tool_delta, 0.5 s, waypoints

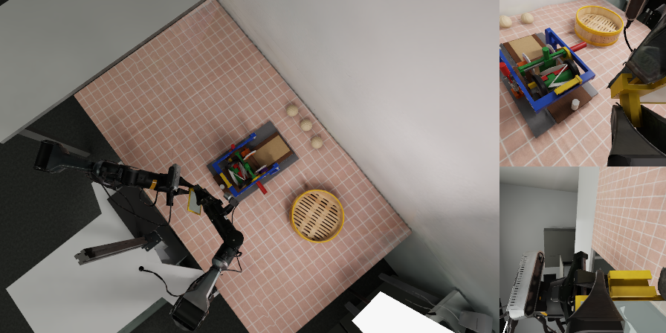R -174 1153 82, -56 27 78, 24 96 -16, 56. L -212 1164 86, 81 56 -15, -8 -15 -99, 16. Camera 1400, 0 99 14, 100 0 0

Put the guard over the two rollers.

R501499459500500500501 L500500500500500500484
